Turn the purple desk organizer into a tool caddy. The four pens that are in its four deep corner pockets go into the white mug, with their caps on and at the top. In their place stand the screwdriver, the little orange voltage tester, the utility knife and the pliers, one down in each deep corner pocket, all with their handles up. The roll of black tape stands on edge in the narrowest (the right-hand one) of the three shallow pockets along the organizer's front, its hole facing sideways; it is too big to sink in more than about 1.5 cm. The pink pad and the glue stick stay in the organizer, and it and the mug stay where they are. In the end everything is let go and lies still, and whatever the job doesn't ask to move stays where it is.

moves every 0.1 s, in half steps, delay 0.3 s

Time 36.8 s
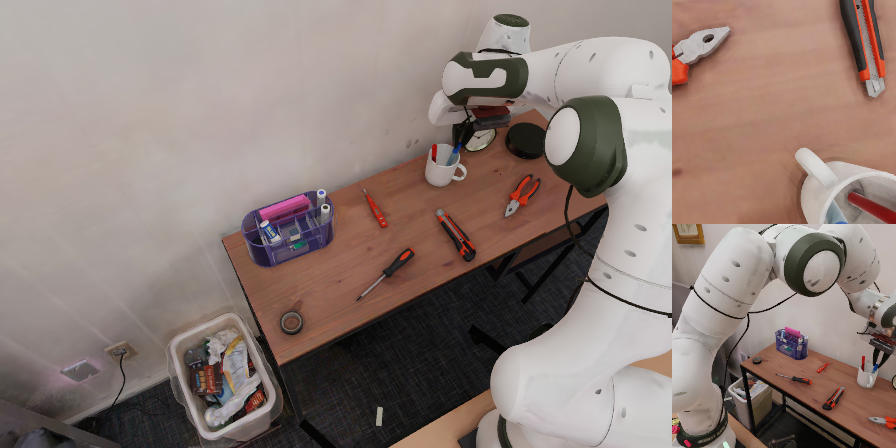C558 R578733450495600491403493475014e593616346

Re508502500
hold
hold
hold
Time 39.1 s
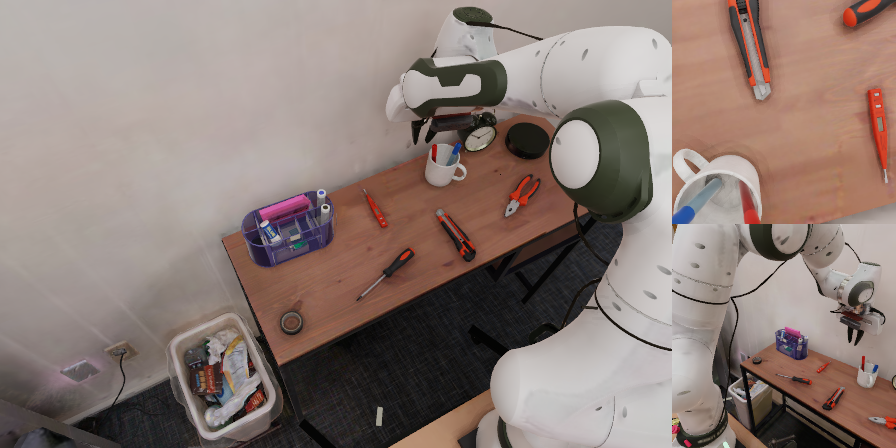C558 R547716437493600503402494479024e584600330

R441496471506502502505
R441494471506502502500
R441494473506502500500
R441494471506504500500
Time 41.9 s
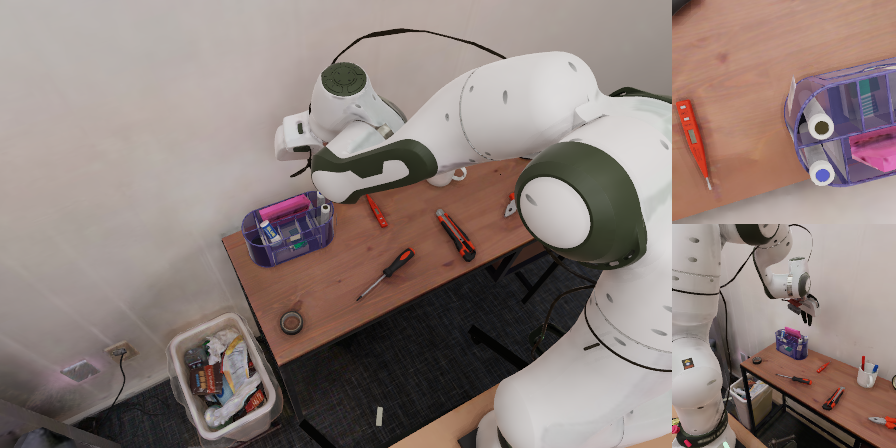C558 R493712413491597521401494485028e569595320

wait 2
R498524499
R496548499
R494564500
R495554505
R496526505
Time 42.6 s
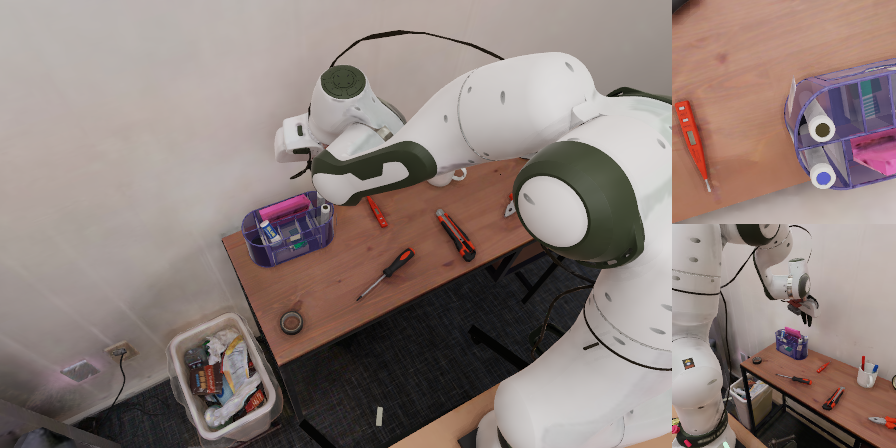C558 R493716412491597521401494485028e568597322

R497522503
R499526502
R498532501
R498524501
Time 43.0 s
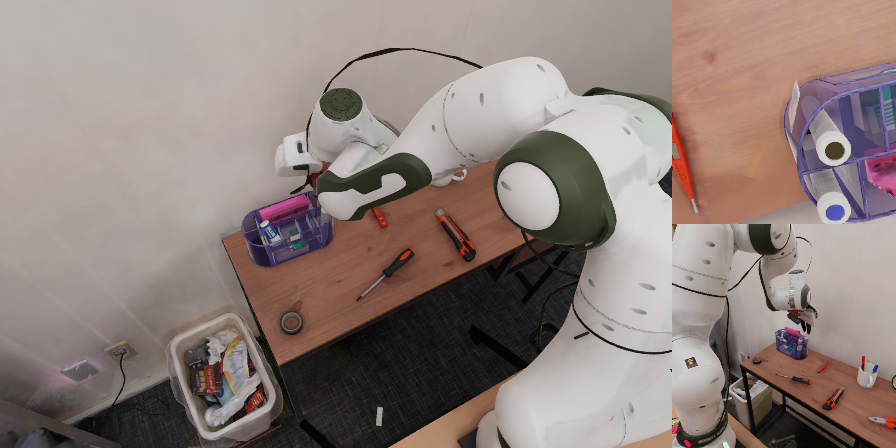C558 R492725412491597521401494485028e566601328

R499514504
R499512502
R499514502
R498508501
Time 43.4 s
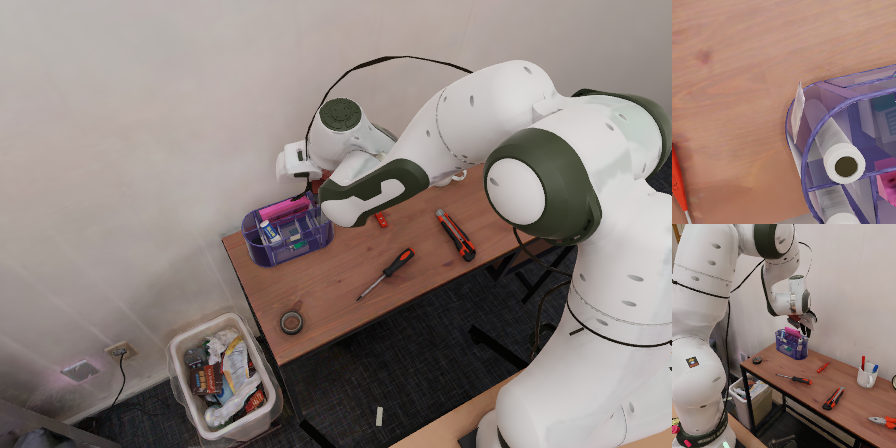C558 R492730412491597521401494485028e565603330

R498508501
R499510502
R499512502
R499504504502502501471
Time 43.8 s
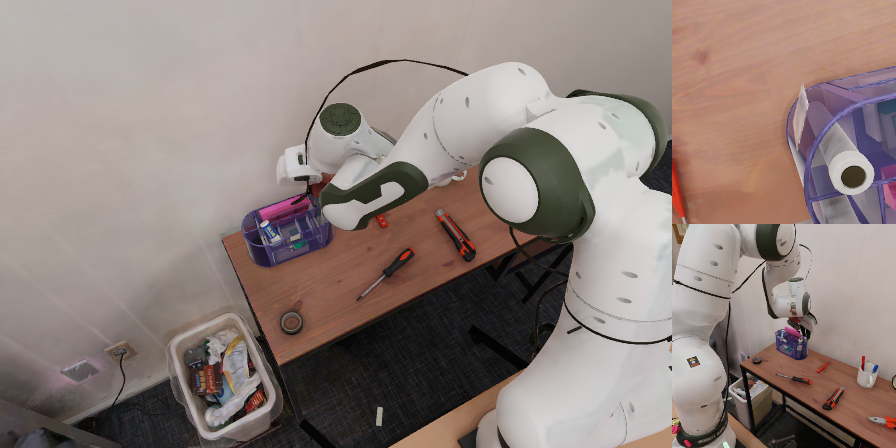C558 R492733412491597521401494485028e564604331

R499498504502502501471
R499498502500500500480
R502498501500500500480
R502498501500500500480
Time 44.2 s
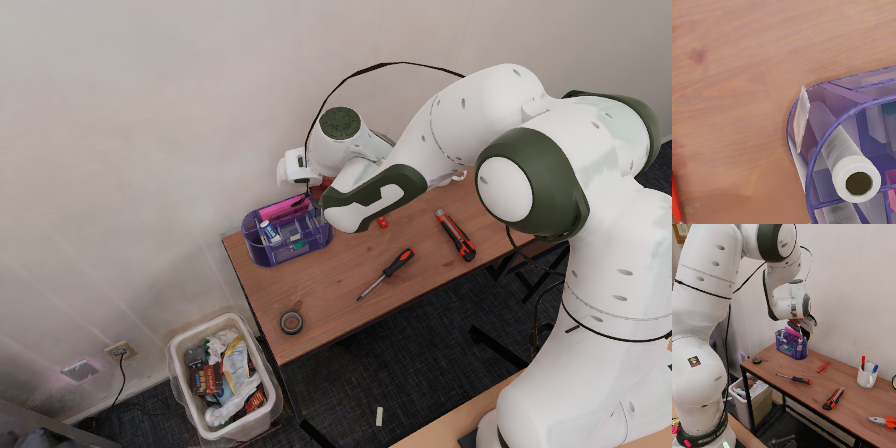C558 R492734412491597522401494485020e564604332

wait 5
R500474500
R500446500
R500412500
R501402496
R499400496
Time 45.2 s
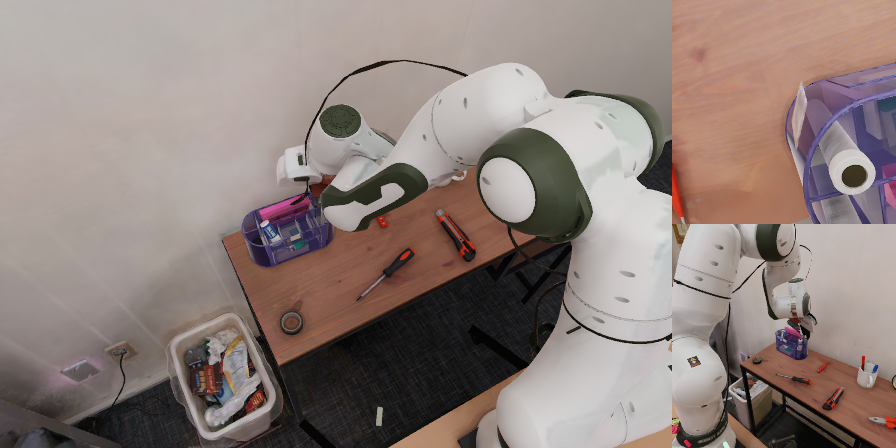C558 R492729413491597522401494485020e565602329

R499400496
R510408503498498499490
R520414512
R537444523499498498490
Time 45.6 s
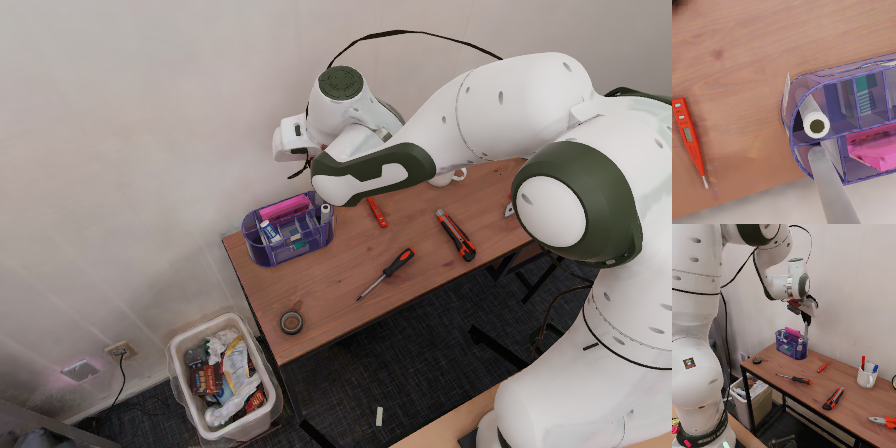C558 R492710413491597522401494485020e569595320

R546468527
R554494529498498499490
R557500532
R556502532500496500490
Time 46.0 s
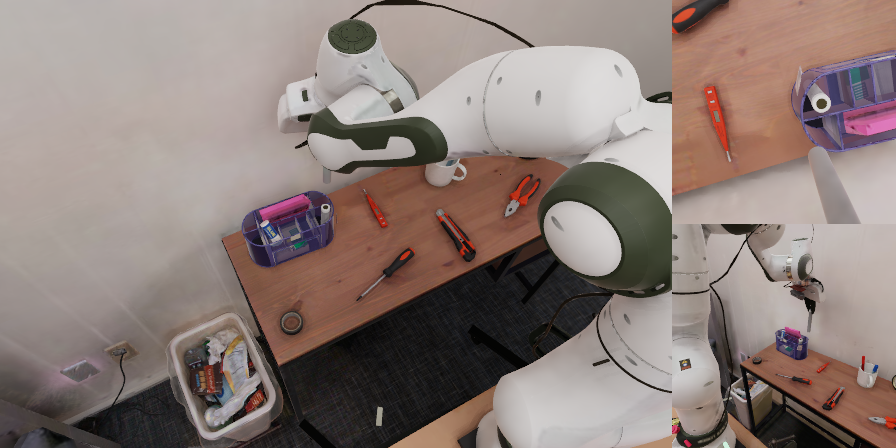C558 R498694416492597522401495484020e572591312

R554502531
R554502531500498500490
R556504532
R553504533501498498490
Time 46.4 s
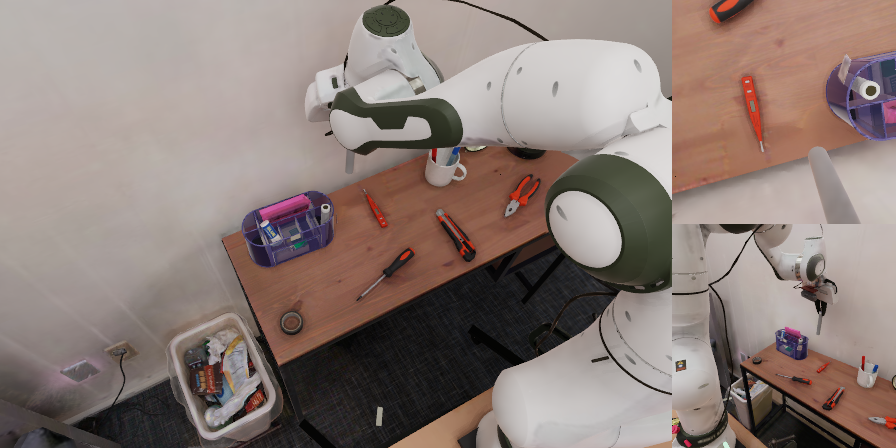C558 R511693423492597521402496482020e574590312

R553504535
R553506535498498499490
R555506534
R554504536500496500490
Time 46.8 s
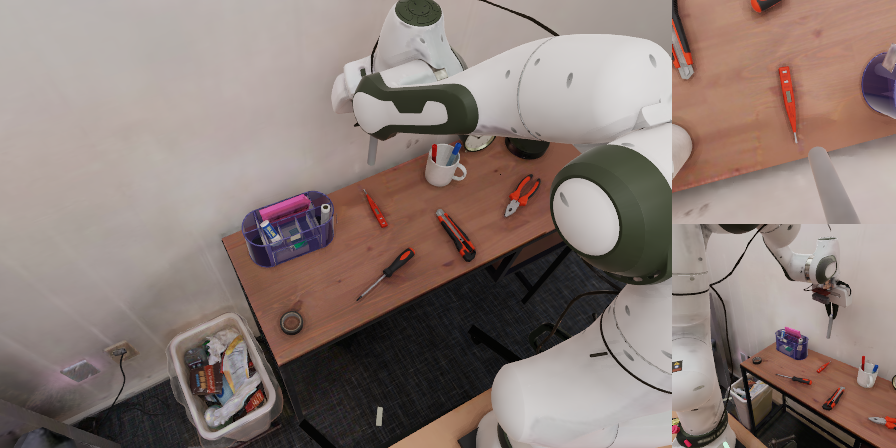C558 R523694429493597521402497481020e577591313

R553504533
R553506533501498498490
R554506536
R554506538498498499490
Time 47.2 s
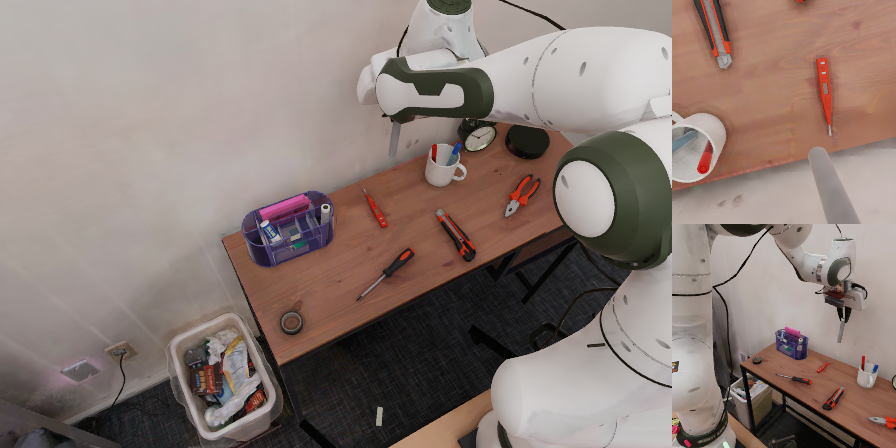C558 R536695436493598521402498480020e579592317

R554504536
R554504536498498499490
R553506535
R549506532501498498490
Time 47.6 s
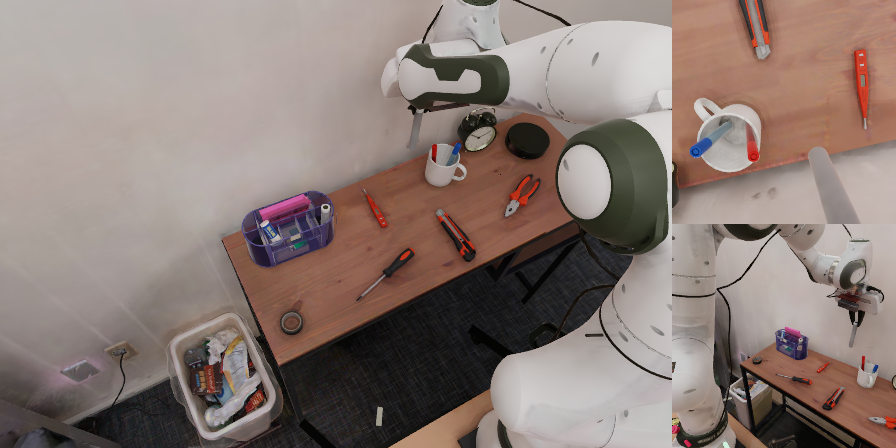C558 R548696443494598520402498478020e582594320

R540506528
R532504521
R515502514500498500490
R513502512
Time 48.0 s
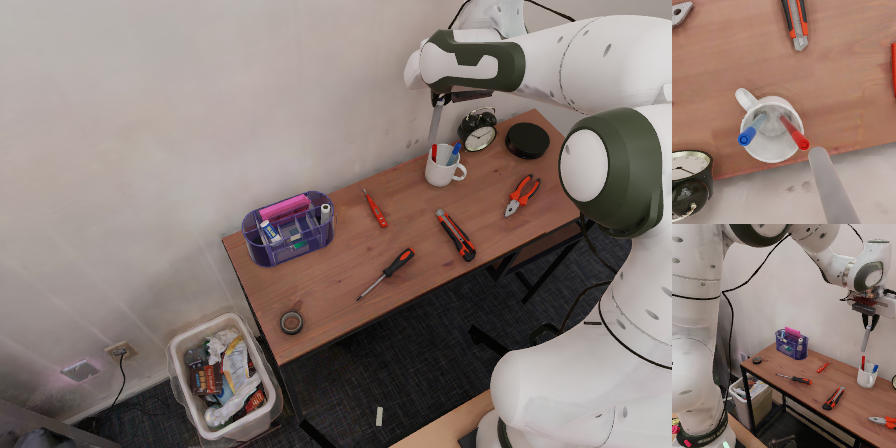C558 R561697450495598520403499477020e585596324

R513502512
R517502513
R513504512
R509504511
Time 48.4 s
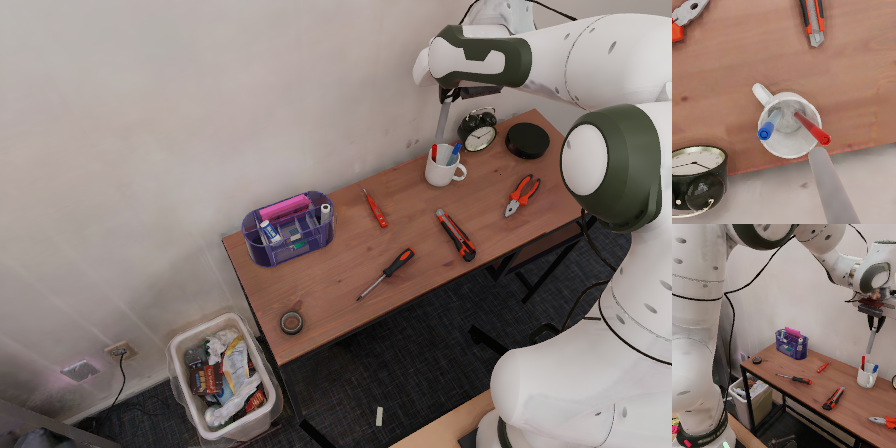C558 R564697452495598520403500476020e586597326

R510502509498498499490
R512502509
R509502511
R504504507
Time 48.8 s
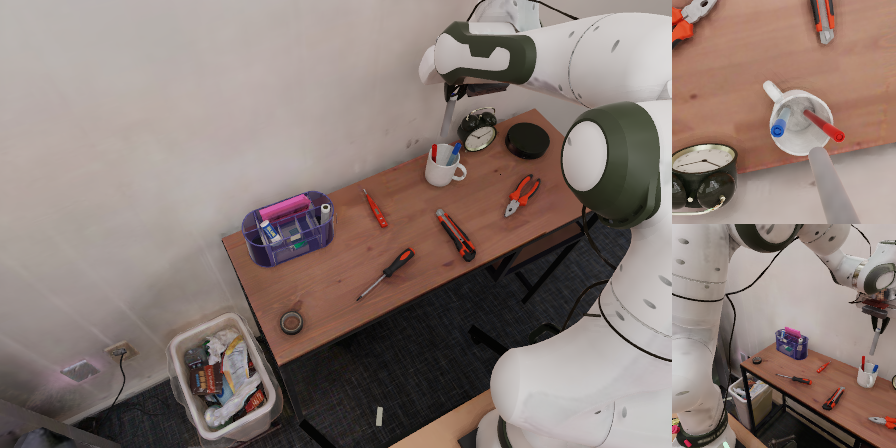C558 R568697454495598520403500476020e587598327

R501504504
hold
hold
R498528501
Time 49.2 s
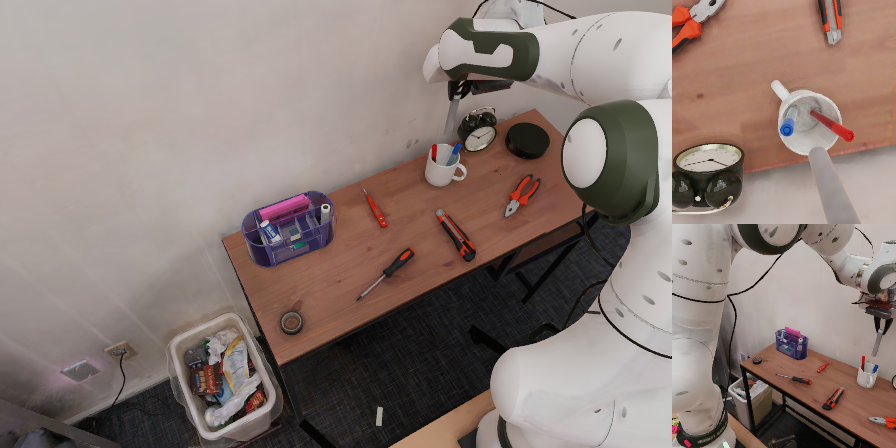C558 R569698455495598519403499476020e588599329

R498556501499500498490
R497574503
R498570506
R501562504
R501564502499500498490
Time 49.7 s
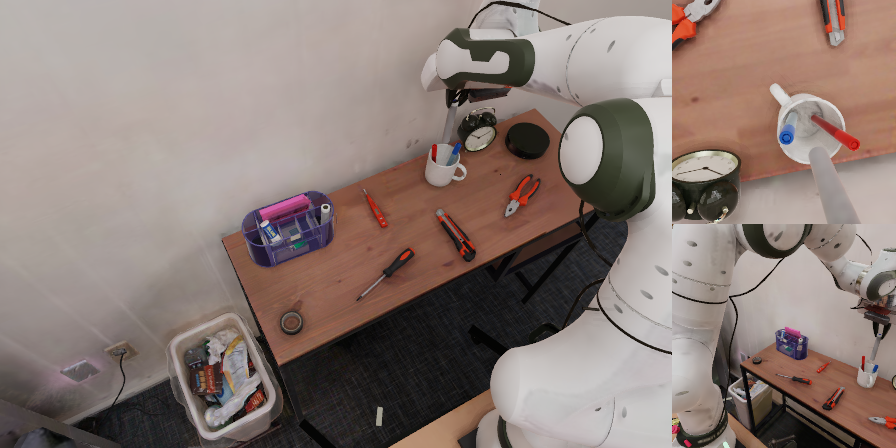C558 R569707455495598518403500475020e588601332

R499540502
R499532504
R501530504
R499542502
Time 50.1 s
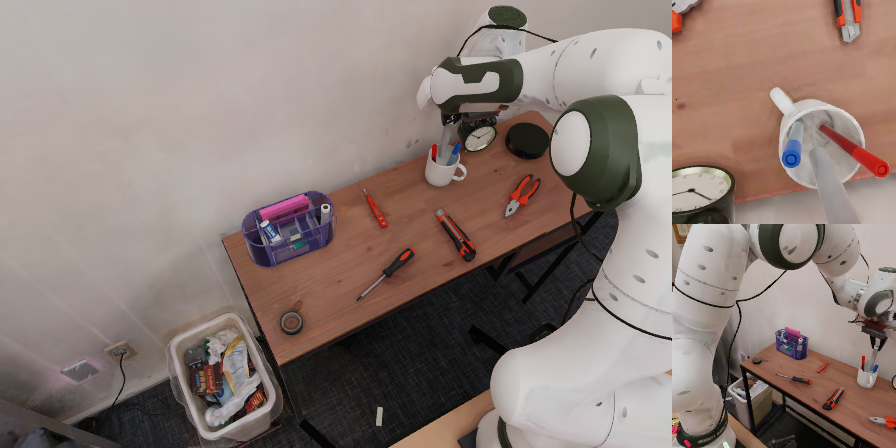C558 R569720455496598517403500475020e588605337

R497538503
R499522502
R499516502
R499518502
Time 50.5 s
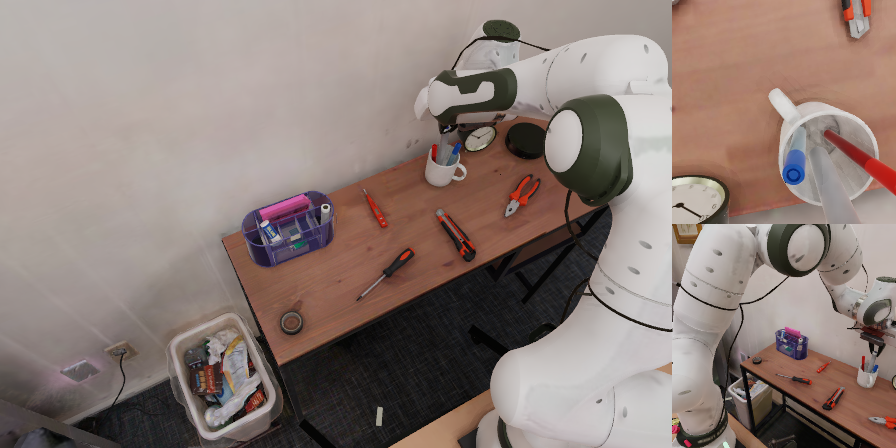C558 R569727455496598517403500475020e589608340

R499516502
R499512502
R499512502
R499516502
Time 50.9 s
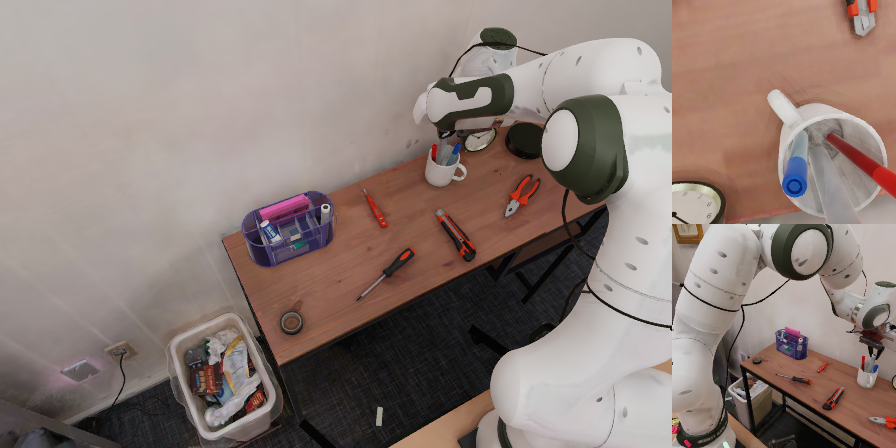C558 R569729455496598517403500475020e589609341

R499514502
R499506502502500499514
R499500502502500499510
R500502500501502498506
